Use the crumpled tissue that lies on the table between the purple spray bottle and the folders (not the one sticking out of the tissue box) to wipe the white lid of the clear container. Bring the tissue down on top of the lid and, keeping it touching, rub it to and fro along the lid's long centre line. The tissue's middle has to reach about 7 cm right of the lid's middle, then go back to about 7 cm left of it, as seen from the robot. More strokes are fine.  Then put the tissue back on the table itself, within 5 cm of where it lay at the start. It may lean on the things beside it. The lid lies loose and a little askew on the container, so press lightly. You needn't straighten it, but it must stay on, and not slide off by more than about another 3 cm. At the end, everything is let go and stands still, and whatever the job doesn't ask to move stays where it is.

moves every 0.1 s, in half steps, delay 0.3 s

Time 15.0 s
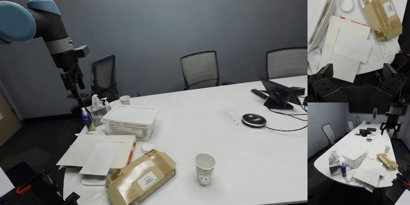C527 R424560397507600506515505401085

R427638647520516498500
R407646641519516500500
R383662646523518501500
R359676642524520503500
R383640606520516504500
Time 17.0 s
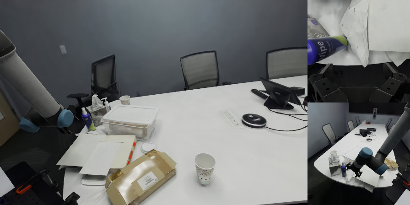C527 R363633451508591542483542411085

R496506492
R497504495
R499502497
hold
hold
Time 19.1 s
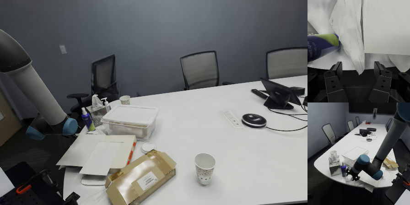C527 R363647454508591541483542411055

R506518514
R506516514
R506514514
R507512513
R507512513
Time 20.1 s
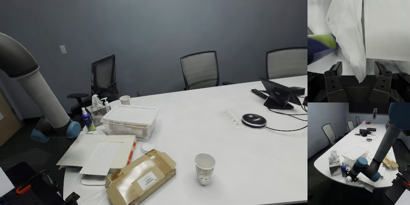C527 R363653457508591541483542411055

R506504508
R506504508
R506504508
R505504510
R506502508
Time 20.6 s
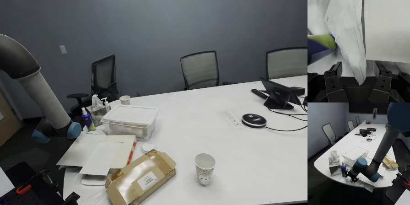C527 R363654458508591541483542411055

R506502508500500500460
R506502508500500500460
R506502508500500500460
R506502506
R505500506502500501460
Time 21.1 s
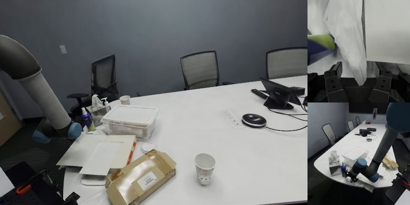C527 R364655458508591541483542411055

R505500506502500501472
R505498506502500501485
R505498506502500501485
R505496504500500500489
R503492503500500500490
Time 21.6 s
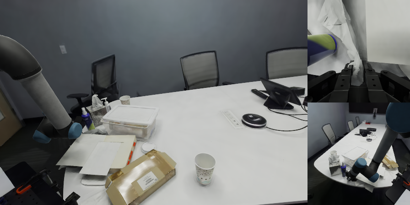C527 R364655459508591541483542411011

R503492503500500500490
R501494503500500500490
R499494502
R499494502
R499494502
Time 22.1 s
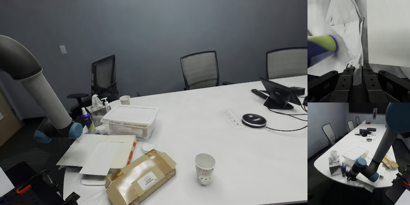C527 R364655459508591541483542411010

R499494502
R499496502
hold
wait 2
R497478495
R496456492
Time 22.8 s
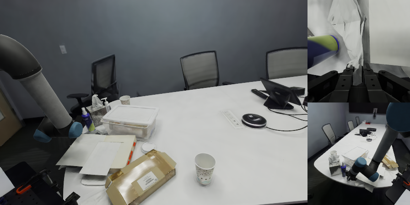C527 R364654459508591541483542411011

R495436488
R494422486
R493410483
R493402481
R493386477
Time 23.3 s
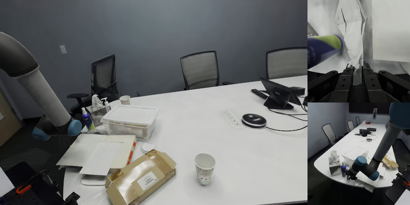C527 R364648459508591542483542411011

R493374475
R498362474
R503356476
R516350482500500500493
R527346488500500500493
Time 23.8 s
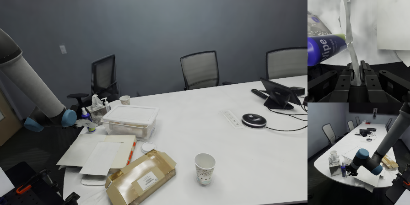C527 R364631456508591542483543411008

R540344494500500500495
R549344497500500500495
R540382498498500499495
R530420499
R519454500
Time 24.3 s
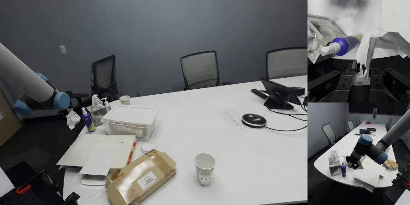C527 R367608455508590542483543411005

R511478499
R506490500
hold
hold
R499504502
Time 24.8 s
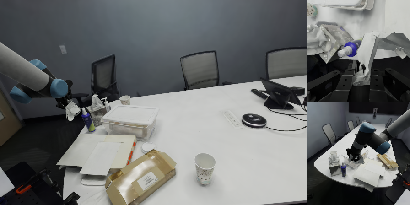C527 R371598455508591541483542411005

R497504501
R497504501
R498504499
R498504499
R498504499
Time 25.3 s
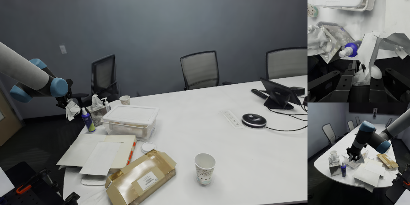C527 R371597455508591541483542411005

R498504499
R498504499
hold
hold
hold
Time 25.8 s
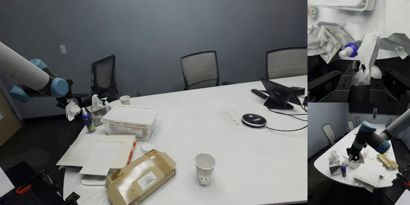C527 R371598455508591541483542411005

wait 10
R531500527506502500495
R616506591519508500495
R737516661535516496495
R722514647533516496495
R682512614526512496495
R744520619534514492495
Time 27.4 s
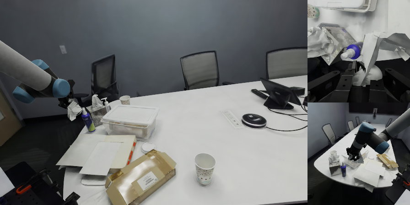C527 R378599461509589545482546413005

R691516587525510493495
R756524593533514487495
R701520568526512489495
R693520554524510489495
R636514534517508493495
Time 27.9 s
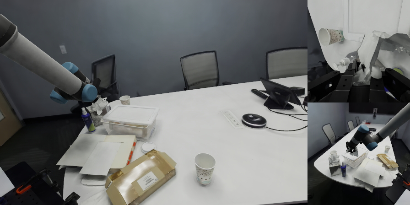C527 R411602479515580557477559423005

R590508522510504495495
R553504512505502497495
R529500507
R515500505
R510498503
